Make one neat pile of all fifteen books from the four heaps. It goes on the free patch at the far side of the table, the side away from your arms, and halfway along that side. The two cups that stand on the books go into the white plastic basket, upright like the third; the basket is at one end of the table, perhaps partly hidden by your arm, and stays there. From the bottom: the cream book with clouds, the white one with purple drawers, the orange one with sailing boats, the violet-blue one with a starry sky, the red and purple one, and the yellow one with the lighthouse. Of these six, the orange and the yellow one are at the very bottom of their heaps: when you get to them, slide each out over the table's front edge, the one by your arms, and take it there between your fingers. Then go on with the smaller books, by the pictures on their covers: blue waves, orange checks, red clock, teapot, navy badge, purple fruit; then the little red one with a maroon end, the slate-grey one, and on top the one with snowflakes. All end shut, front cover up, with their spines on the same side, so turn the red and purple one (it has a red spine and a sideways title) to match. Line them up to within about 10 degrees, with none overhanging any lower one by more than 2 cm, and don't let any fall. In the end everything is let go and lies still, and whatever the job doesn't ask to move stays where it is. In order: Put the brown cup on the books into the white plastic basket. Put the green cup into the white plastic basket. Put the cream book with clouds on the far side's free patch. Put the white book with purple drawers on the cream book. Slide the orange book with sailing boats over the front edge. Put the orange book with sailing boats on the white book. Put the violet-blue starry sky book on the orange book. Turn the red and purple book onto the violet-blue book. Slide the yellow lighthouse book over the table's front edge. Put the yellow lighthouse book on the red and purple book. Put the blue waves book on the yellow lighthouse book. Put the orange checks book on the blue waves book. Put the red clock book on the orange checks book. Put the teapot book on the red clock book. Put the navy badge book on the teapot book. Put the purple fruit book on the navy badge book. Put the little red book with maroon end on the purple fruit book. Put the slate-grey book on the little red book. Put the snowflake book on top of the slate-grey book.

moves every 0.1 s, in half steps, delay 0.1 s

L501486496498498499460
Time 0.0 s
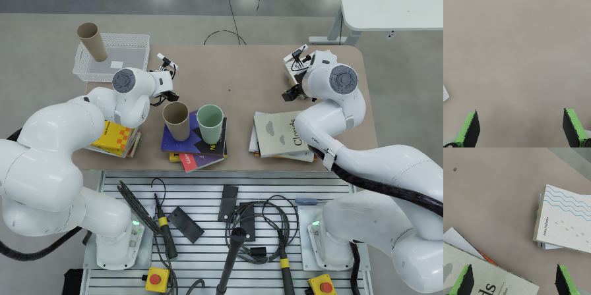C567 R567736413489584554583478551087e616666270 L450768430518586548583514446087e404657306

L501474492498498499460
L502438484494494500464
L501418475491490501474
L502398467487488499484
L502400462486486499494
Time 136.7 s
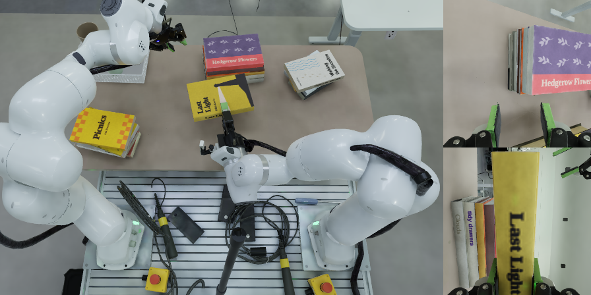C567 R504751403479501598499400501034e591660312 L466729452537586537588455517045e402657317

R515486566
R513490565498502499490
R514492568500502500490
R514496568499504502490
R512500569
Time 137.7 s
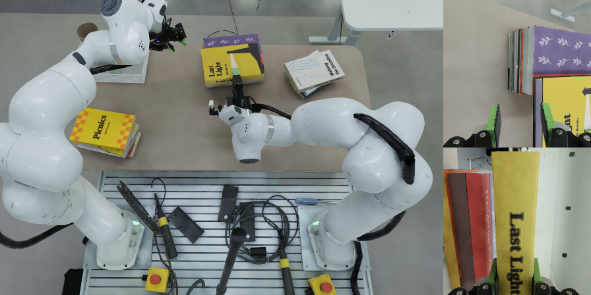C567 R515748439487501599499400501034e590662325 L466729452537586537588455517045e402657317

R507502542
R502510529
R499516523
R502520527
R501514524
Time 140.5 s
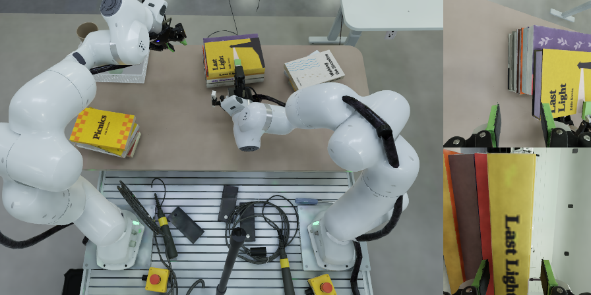C567 R517756450487502599500400502058e587666336 L466729452537586537588455517045e402657317

hold
hold
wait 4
R501500486
R503500471
R505496453
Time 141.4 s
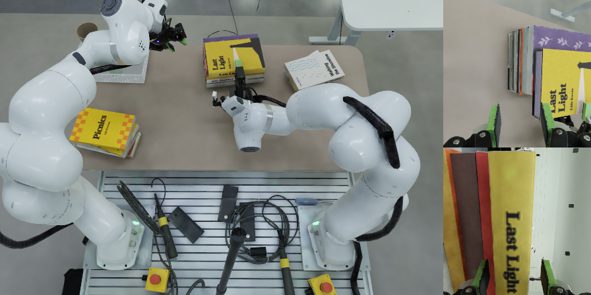C567 R517756447487503599500400503058e588665333 L466729452537586537588455517045e402657317

R506492446
R504472467
R502454490
R499464523
R496488539
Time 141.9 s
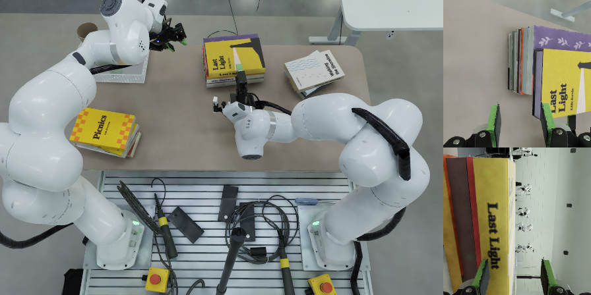C567 R518749441487502599500400502058e590662327 L466729452537586537588455517045e402657317

R493504546
R490504541
R494500532
R496500522
R495500518
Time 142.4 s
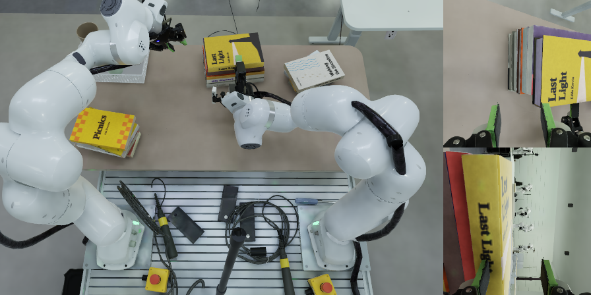C567 R517749450488502599500400502058e589664331 L466729452537586537588455517045e402657317

R495500518
R496500520
R496502520
R495502518
R495502518
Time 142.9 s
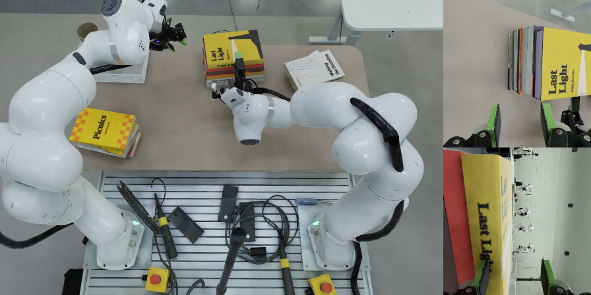C567 R517749453488502599500400502058e589665333 L466729452537586537588455517045e402657317

R497502514
R499502508
hold
hold
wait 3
R500494489
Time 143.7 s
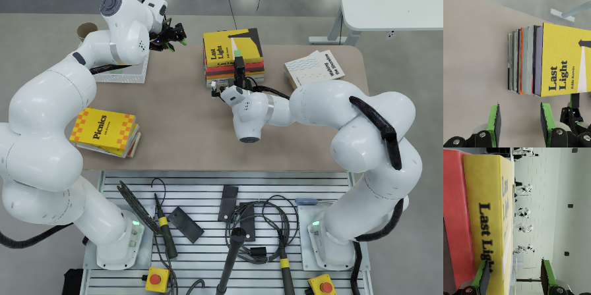C567 R516749455487502599500400502058e589665333 L466729452537586537588455517045e402657317

R502486477
R517474466495506502488
R533468466489512506488
R548470482481516510490 L515500499
R557476496476520512500 L530500499
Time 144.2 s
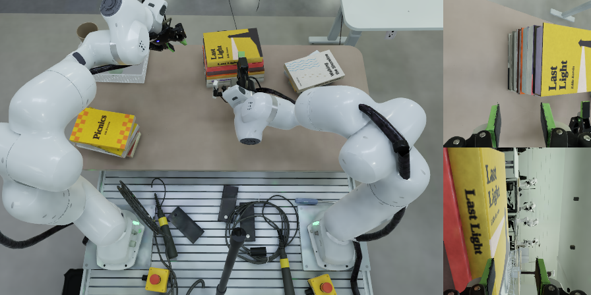C567 R522743450494509599505401509046e593662326 L466729451537586536588455517045e403657318

R564480506472522513500 L554500499
R561476504471522514500 L566500500501500498500
R559478502473520515500 L572500498
R561482502473520515500 L569500499
R561492502470520516500 L566498500501500498500
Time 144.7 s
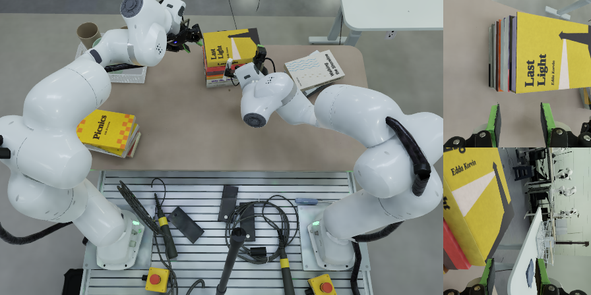C567 R539738452510533594523407530046e599659317 L483729451538585536587454517045e409658321

R561492504470518516500 L568498501
R558496505470516516500 L569500499501500498500
R559502504471516519500 L569500499
R557508503470514521500 L569500499503500499500
R559512504470512521500 L569502499
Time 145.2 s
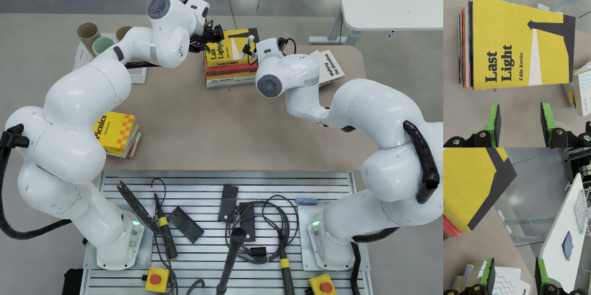C567 R555738454516558580544424547046e604658314 L501729450539585537587453516045e416660326

R558516505470510521500 L569506499501498498500
R556518505470510521500 L566506500
R554520504470510523500 L566506500501500498500
R554520506469508524500 L569508499
R551520507471508525500 L568512501501500498500
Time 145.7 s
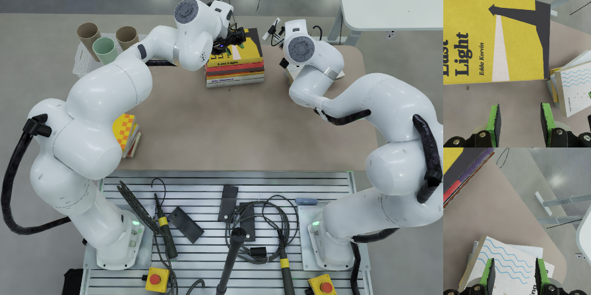C567 R570742456511578562561446558046e607658314 L518731449540584537586452516045e423662330

R554520506471508525500 L568514501
R552516505473508526500 L566514500501498496500
R553514508473508526500 L566516500
R553514508473508526500 L565518499
R551514507474506528500 L566520502
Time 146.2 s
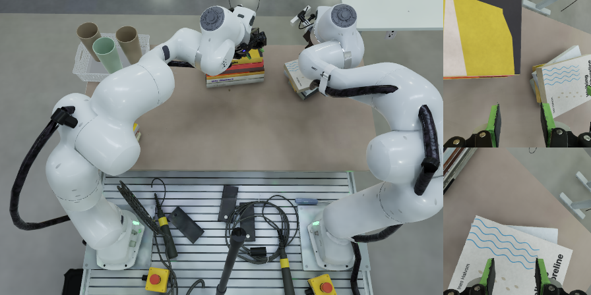C567 R587746459494592539577479561046e608659321 L537736448541583538585451517045e434668336

R553510508476506529500 L566520500
R555510508476508529500 L565522499501500498500
R554508510476506529500 L565522499
R552506510476506529500 L566522502
R554504510477506532500 L566522502501500498500
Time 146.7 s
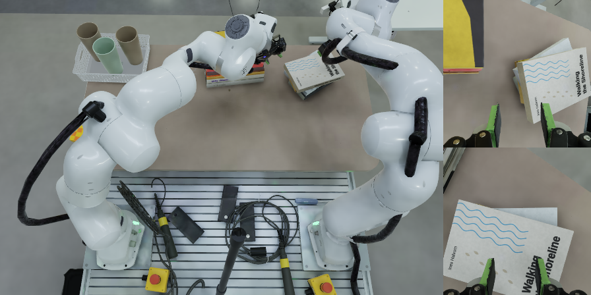C567 R603749461472594520583513555046e609662332 L554742448542583538585450516045e444675340

R550502509480506531500 L564520501
R528500506488504519500 L536510501
R521500506490502515500 L532510502
R516498504489504517500 L530510501
R533500504488504519500 L539514500501500498500
